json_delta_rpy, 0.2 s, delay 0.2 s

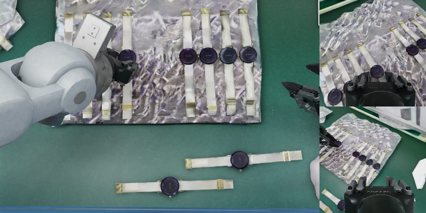R 521 -224 169, 47 33 -82, 57 -82 0, 48. L 595 66 31, 41 -23 -88, -49 -87 0, 41. Camera 309 -8 855, 23 1 -97, 1 -100 -1

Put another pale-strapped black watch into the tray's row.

{"left": {"position": {"x": -8.9, "y": -3.8, "z": 16.9}, "rotation": {"roll": -0.4, "pitch": -0.1, "yaw": -2.8}, "grip": 0.47}}
